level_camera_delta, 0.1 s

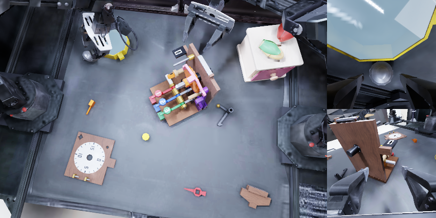R 91 595 351, -53 17 -83, -82 13 55, 66. L -272 678 371, -43 88 -22, 45 0 -89, 57. Camera 718, -1 97 23, 100 1 0

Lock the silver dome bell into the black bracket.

R500500500500500500501 L492508496499500501501
